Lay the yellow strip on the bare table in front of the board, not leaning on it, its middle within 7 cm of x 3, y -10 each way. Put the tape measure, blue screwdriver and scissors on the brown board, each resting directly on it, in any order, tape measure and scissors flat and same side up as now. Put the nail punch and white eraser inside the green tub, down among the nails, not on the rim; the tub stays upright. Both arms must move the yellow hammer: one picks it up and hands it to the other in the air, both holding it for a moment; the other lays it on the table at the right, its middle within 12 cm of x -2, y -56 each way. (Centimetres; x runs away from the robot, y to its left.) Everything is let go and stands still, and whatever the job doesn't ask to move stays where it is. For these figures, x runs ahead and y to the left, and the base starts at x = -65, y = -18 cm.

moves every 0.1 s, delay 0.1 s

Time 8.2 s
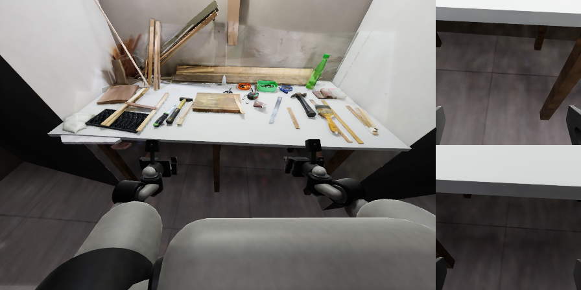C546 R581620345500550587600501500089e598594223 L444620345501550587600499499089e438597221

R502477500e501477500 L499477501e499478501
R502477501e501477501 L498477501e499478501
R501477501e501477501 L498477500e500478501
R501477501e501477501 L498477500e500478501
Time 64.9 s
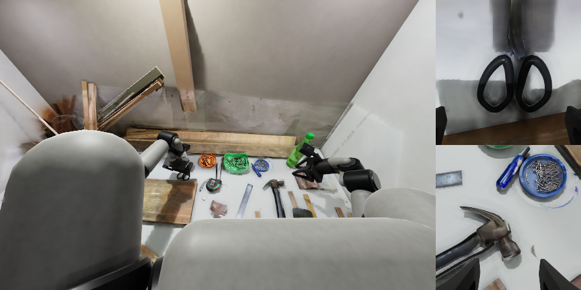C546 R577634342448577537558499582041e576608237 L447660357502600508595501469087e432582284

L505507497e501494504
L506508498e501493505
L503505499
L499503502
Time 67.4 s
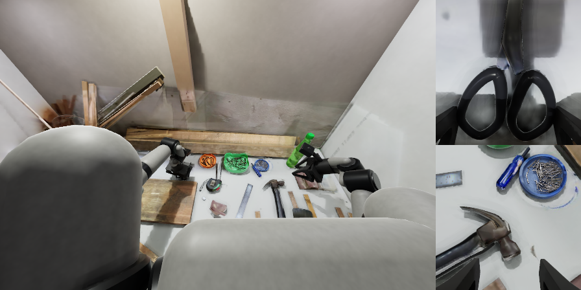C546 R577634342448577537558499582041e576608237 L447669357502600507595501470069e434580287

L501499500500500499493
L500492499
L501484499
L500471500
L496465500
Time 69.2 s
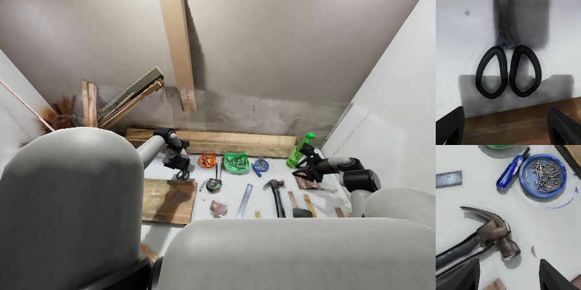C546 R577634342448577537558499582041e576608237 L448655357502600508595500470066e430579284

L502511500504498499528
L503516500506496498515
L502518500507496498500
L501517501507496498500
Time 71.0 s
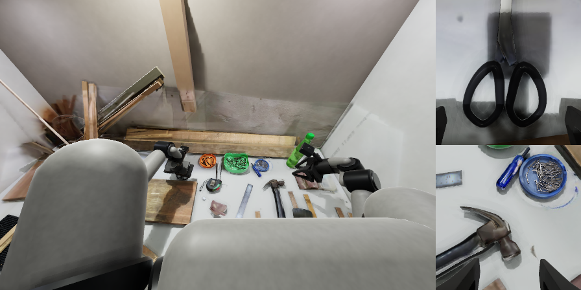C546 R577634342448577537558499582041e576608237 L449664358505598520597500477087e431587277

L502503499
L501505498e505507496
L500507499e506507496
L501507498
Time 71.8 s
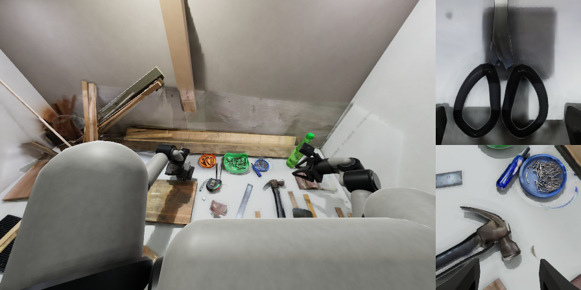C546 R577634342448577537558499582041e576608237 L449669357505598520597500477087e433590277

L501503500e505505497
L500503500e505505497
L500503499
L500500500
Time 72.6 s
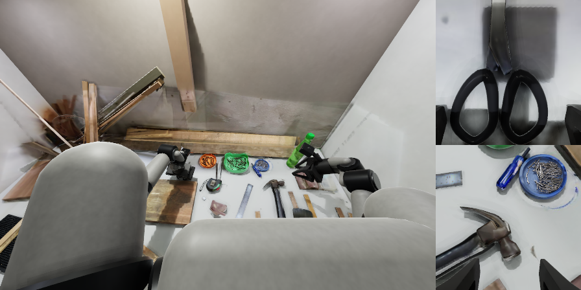C546 R577634342448577537558499582041e576608237 L450669358505598520597500476087e434590277

L496501500
L495501501
L495500501500500501473
L495500500500500501473
L498501499500500500485
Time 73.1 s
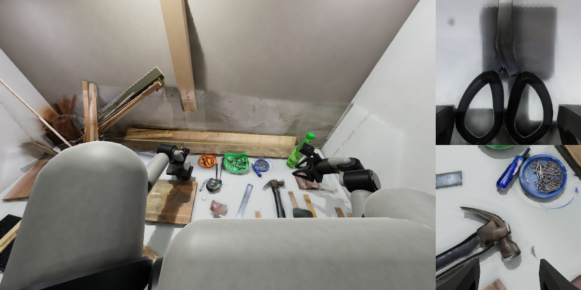C546 R577634342448577537558499582041e576608237 L449669358505598520597500476068e434590277

L499500500500500500492
L499500500500500500492
L499500499500500500492
L500492499
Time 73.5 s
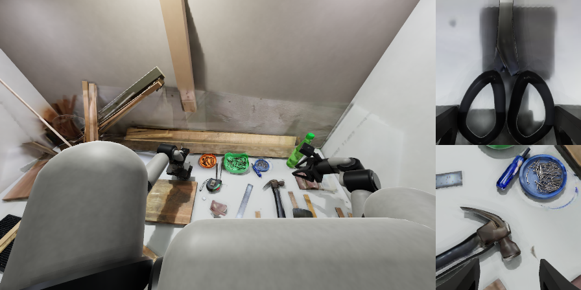C546 R577634342448577537558499582041e576608237 L449669358505598521597500476068e434590277

L499485498
L498472499
L495462503
L495466503
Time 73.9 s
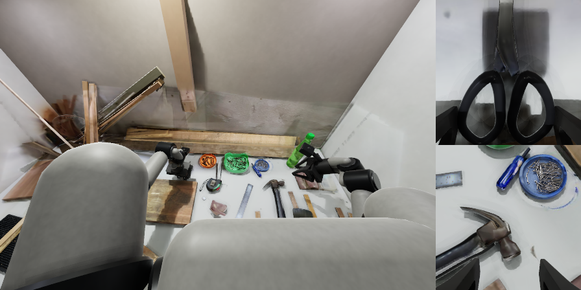C546 R577634342448577537558499582041e576608237 L450660357507598520597498476068e433590276

L497473503
L497485500
L497492501
L497496500
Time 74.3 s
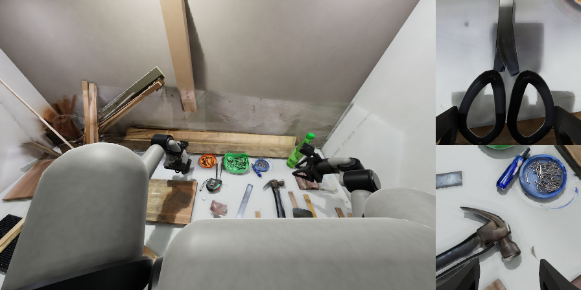C546 R577634342448577537558499582041e576608237 L450656358506598520597499476068e432590275

L497496500
L496495501
L497495501
L497495502
L498497501
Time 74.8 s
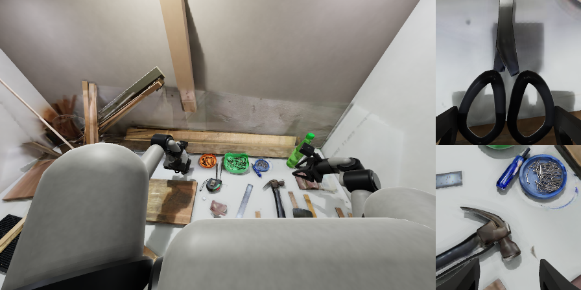C546 R577634342448577537558499582041e576608237 L449655358506598520597499476068e432590275

L499498500
L500498501
L500498500
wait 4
L494499493
L488498485
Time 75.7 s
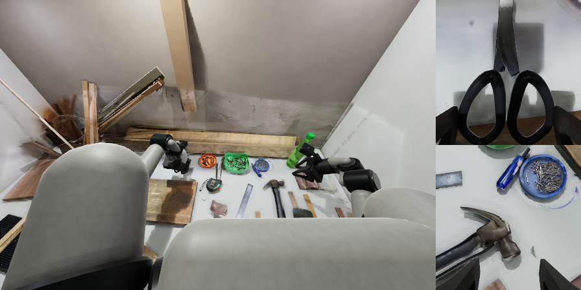C546 R577634342448577537558499582041e576608237 L448654357506598521597499476068e429589272

L475499472
L469500462
L463502454
L464502451498501500490
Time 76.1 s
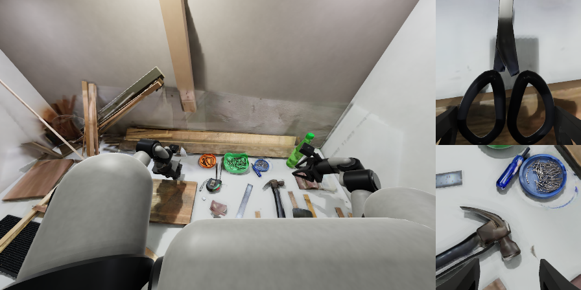C546 R577634342448577537558499582041e576608237 L437653345505598521597500477068e422588261

L463502450
L464502451499502500490
L467503452
L470506451498502499490
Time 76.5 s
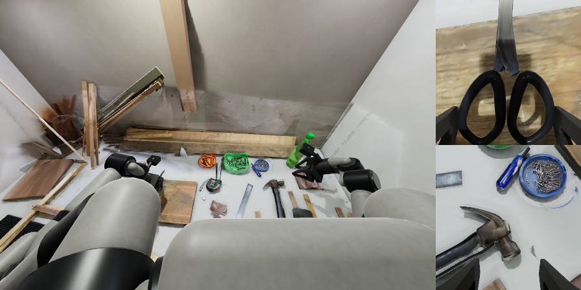C546 R577634342448577537558499582041e576608237 L418651326503597523597502477068e413581242

L481515462497502499490
L491525472497502499490
L499526486
L497523494
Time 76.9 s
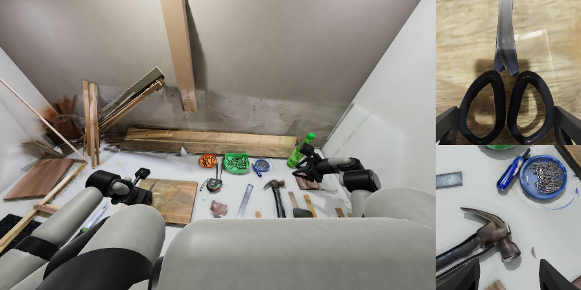C546 R577634342448577537558499582041e576608237 L415660316505598520597500475068e411578234

L500515500
L499508503
L498502504
L499501501
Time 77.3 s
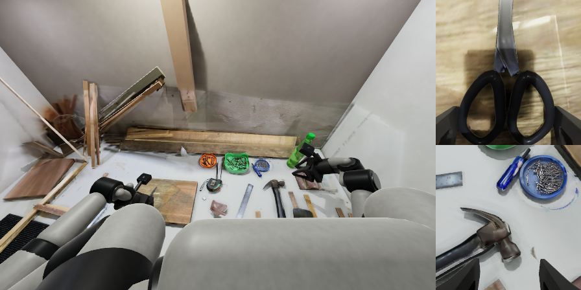C546 R577634342448577537558499582041e576608237 L415663316506598520597500474068e411578235

L499500501
hold
hold
hold
hold
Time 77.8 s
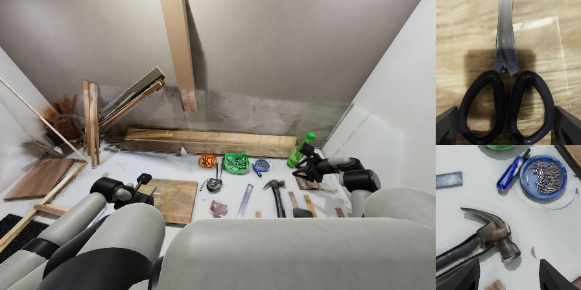C546 R577634342448577537558499582041e576608237 L415663317506598520597500474068e411578235

hold
hold
L499500500500500500518
L499500499500500500518
L500500499499499500514
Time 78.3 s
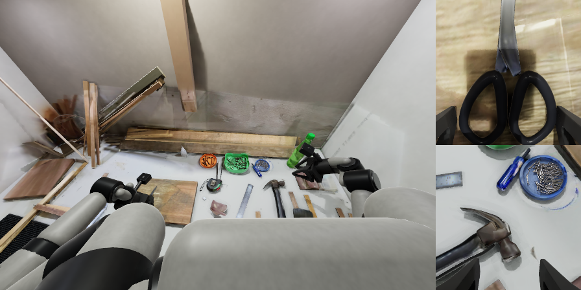C546 R577634342448577537558499582041e576608237 L414663317505598521597501474083e411578235

L503499499
L503500498
L502500499
L502500499
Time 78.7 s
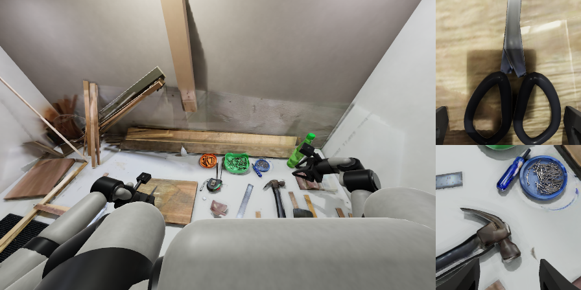C546 R577634342448577537558499582041e576608237 L414663317504598521597501474085e411578235

L502490498
L502481497
L509472500500506499500
L518472500499511499500
L525484498498520501500
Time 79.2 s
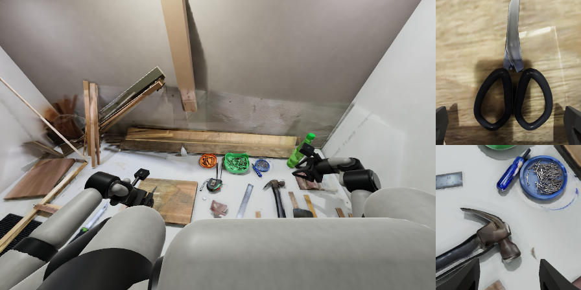C546 R577634342448577537558499582041e576608237 L416654318505598521595502469085e409575235

L528494499498526502500
L532499499498528502460
L533498502498528502460
L537498503498528502463
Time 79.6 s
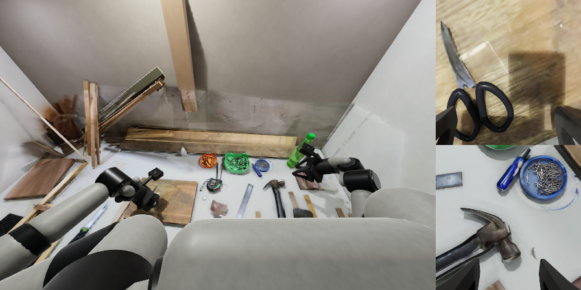C546 R577634342448577537558499582041e576608237 L427653319509598517578504437051e405565242

L539499501498528502484
L535494507500529503500e495457551
L532496509501529503500e503455558
L532502501499529505500
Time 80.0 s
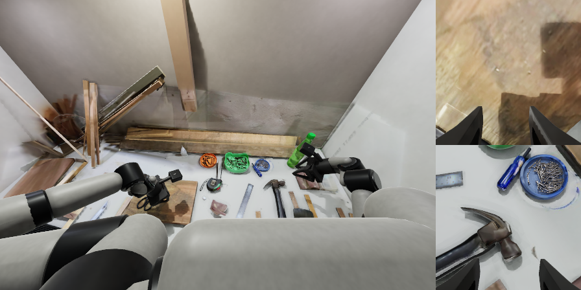C546 R578634342448577537558500581041e576608237 L443650322512598513547506412034e403551257

L532505497497528504500
L535504499497528503500
L534504497497528503500e523479546
L535504497497528503500e527479546
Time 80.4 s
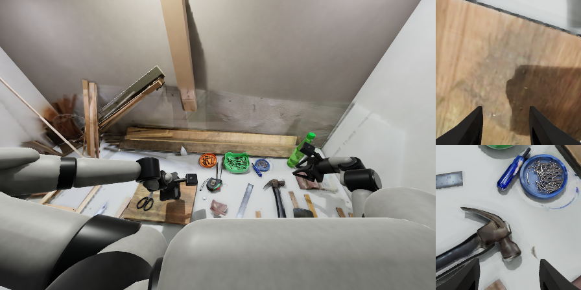C546 R578633342448577537558500581041e576608238 L457651321511599505506505400034e411539277

L533502501498529503500
L535501504499529503500
L533504500498527503500
L536506498497528503500e536492534
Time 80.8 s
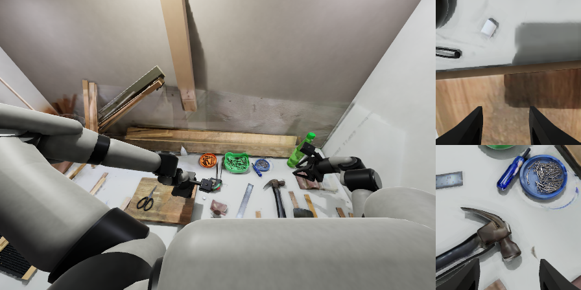C546 R578633342448577537558500581041e576608238 L469651323509600502472505404034e420534290

L535507500498528503500e537495532
L526509500498527504500
L515512497498525503500
L505515496498519503500
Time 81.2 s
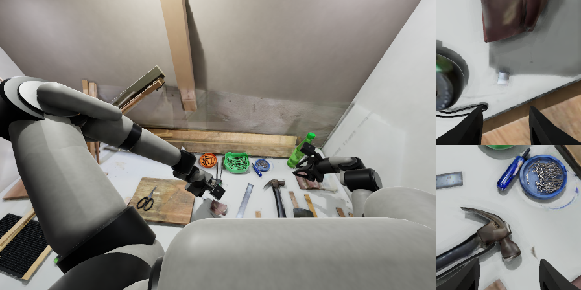C546 R578633342448577537558500581041e576608238 L479653325506600499438503421034e430533299

L500516495498513502500e501515502
L498512495498506502500e495514498
L501506495
L503501498
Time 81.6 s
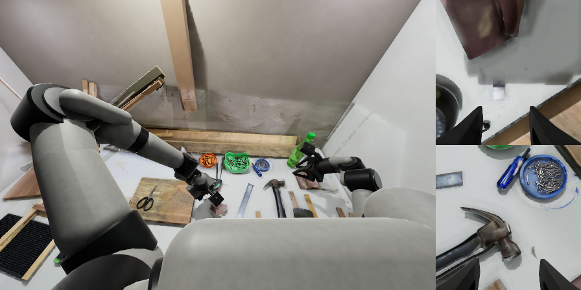C546 R578633342448577537558500581041e576608238 L479658323503600496430499429034e432536301

L503500500
hold
hold
hold
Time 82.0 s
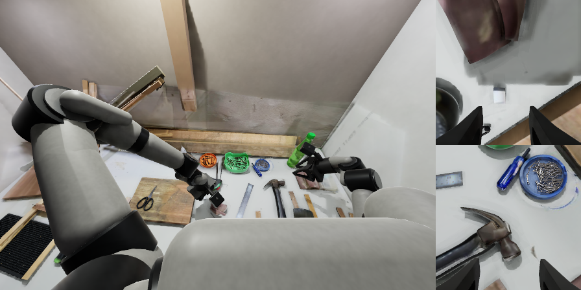C546 R578633342448577537558500581041e576608238 L479658323503600496429499429034e432536301

hold
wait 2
L499503502
L497505504500501500500
L497506505
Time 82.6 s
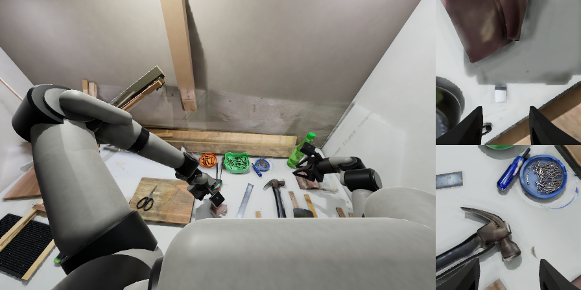C546 R578633342448577537558500581041e576608238 L479657325503600497430500429034e432537301

L497507503500502500500e496509497
L496509501e495511497
L498509500499502500500
L499508501
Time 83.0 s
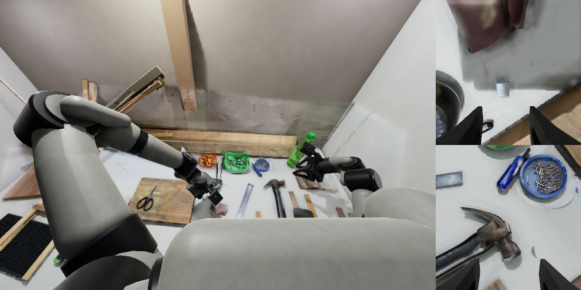C546 R578633342448577537558500581041e576608238 L478660326503600496429499430034e432538301

L499509501
L500510499
L499511497
L499511498
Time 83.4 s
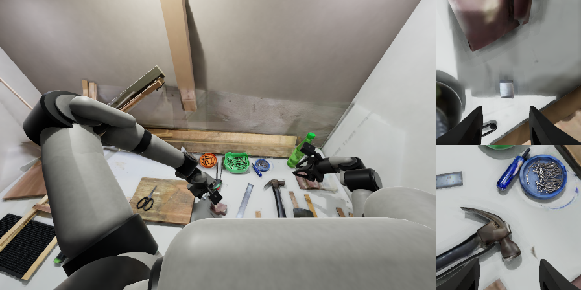C546 R578633342448577537558500581041e576608238 L478661327502600497428499431034e434539302

L500510498
L500510498
L500511497
L499511498
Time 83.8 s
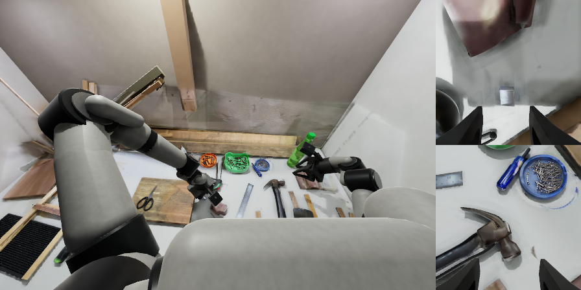C546 R577633342448577537558500581041e576609238 L478664327502600496428499431034e437539304

L499511498
R500502500 L499512498
L499511498
L499510498
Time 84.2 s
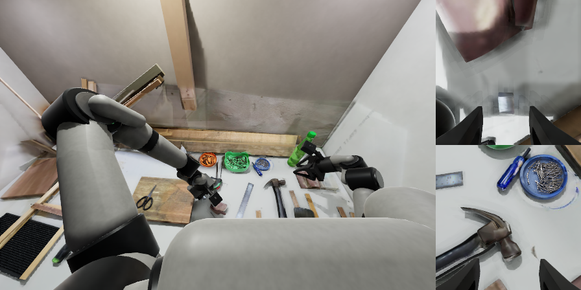C546 R582630341448577538559500581041e580607236 L482663326502600496427499432034e442538304

L499508498
L499508498
L499508498
L499508498
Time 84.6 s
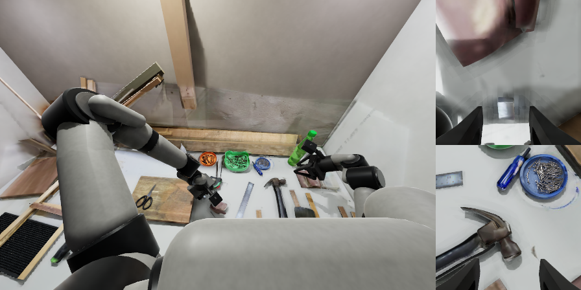C546 R582628341448577538559500581041e580607237 L482663326502600496427499432034e442538304

L500506499
L500500500
hold
L499499500
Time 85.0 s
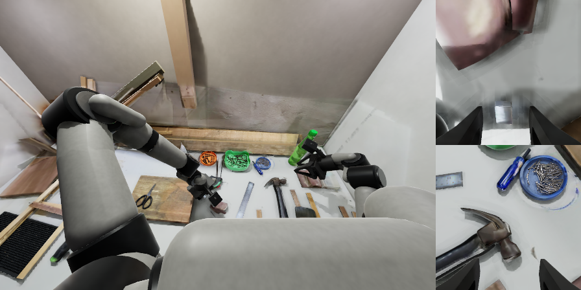C546 R584630339448577537557500582041e584609235 L485665323503600496428499431033e445540301

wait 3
L499501499
L499502499500500500474e492505496
L499502500500500500474e492506496
L500502500500500500486
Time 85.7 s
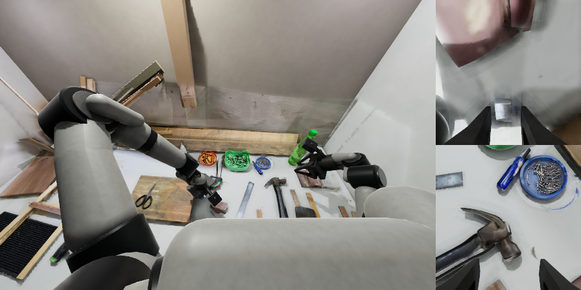C546 R584630339448577537557500582041e584609235 L484665323503600496428499430010e444540300

L502502499
hold
hold
L500494499
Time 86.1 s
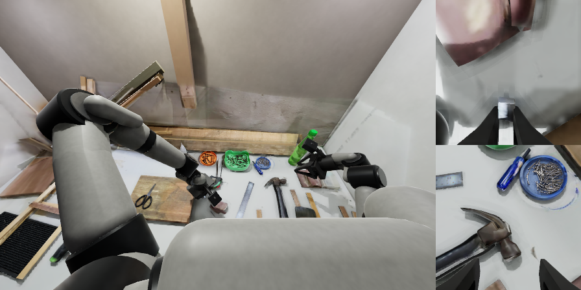C546 R584630339448577537557500582041e584609235 L485665323503600496428499431010e443539299

L500485500
L500473502e483486488
L499466506e479483484
L499470505
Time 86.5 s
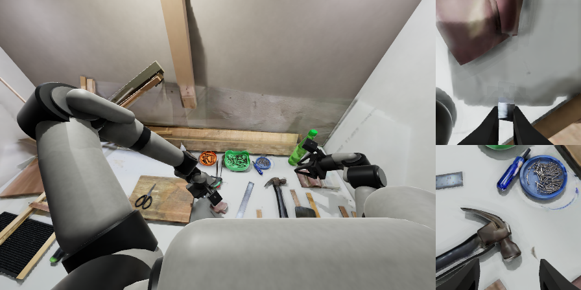C546 R584630339448577537557500582041e584609235 L485656321503600495427498431010e440535297

L498477505
L500487504
L500496502
hold
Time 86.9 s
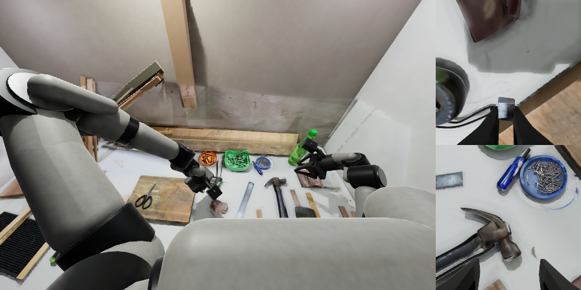C546 R584630339448577537557500582041e584609235 L485650323503600496428499431010e436531294

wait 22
L497500499500496499500
L494499498500492497500
L487498497500485494500
L484496498500480492500
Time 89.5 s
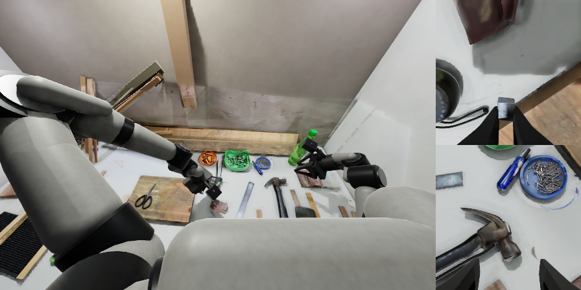C546 R585630339448577537558500582041e584609235 L481649320509599495438501421010e431531289

L482494498501476491500
L482493499501475490500
L481493498501475490500e478499473
L481493500502475490500e481497474
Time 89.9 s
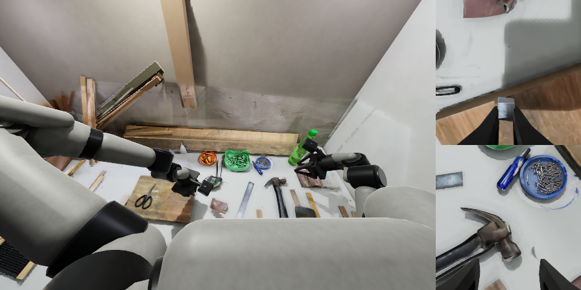C546 R584630339448577537557500582041e584609235 L473648317523597499470506405010e421531279

L482492500502475490500
L482491501502475490500
L483491501502475490500
L483490502502476490500
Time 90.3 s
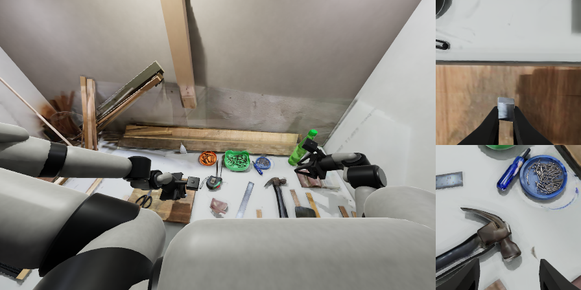C546 R584630339448577537557500582041e584609235 L466646314533594507502506400010e416530270

L483490503502476490500
L481490504502476491500
L482491507503475491500
L484493507502475492500
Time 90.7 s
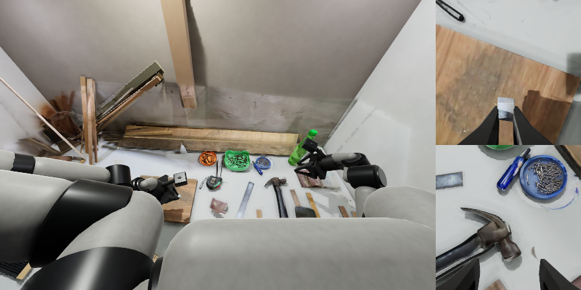C546 R584630339448577537557500582041e584609235 L460642312542589519537502407010e414527264

L497496513501481495500
L507498520501486497500
L525501529501494500500
L540505531499500502500
